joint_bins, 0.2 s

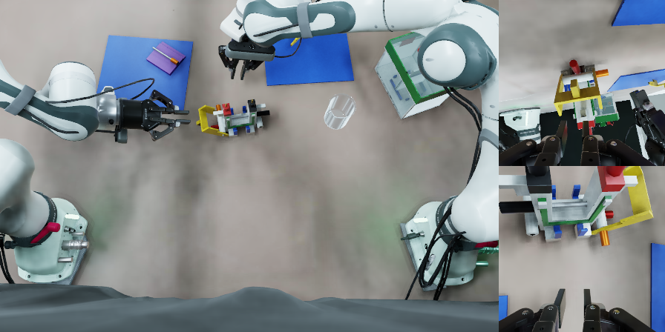R joints 20 51 34 -84 -7 125 -136, 430 32 80, -29 19 -94, -2 98 21, 23. L joints 53 38 -78 -159 -121 151 20, 275 173 119, 13 -91 -38, 98 7 16, 21. Camera -172 1 1146, 29 0 -96, 1 -100 1

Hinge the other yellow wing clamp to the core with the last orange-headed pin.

125 127 124 131 129 124 134 69 130 127 124 128 140 128 130 61
